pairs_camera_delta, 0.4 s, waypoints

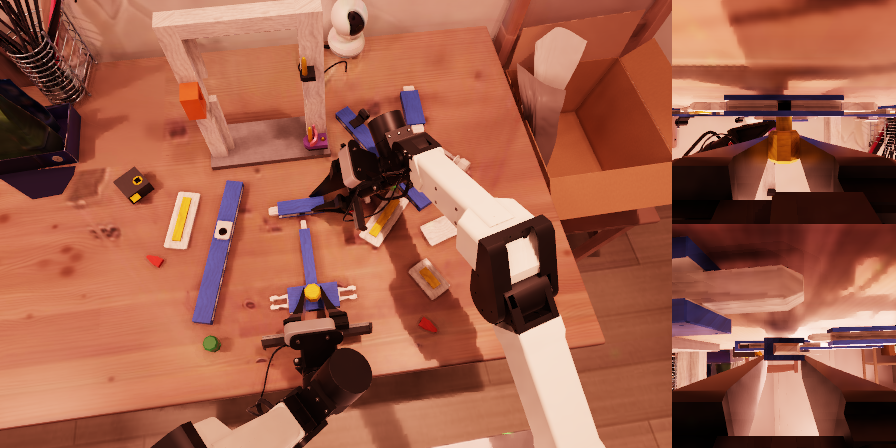R -35 -42 805, -85 34 40, 16 89 -43, 28. L -39 119 724, -13 -72 68, -99 12 -6, 26. Camera 752, 0 -40 -91

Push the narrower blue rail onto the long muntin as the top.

R: position x=-4 y=-1 z=+8 rotation rx=+1.2 ry=-1.4 rz=+0.7 grip=-28 | L: position x=+1 y=+9 z=+12 rotation rx=-2.9 ry=-0.1 rz=+2.1 grip=-26
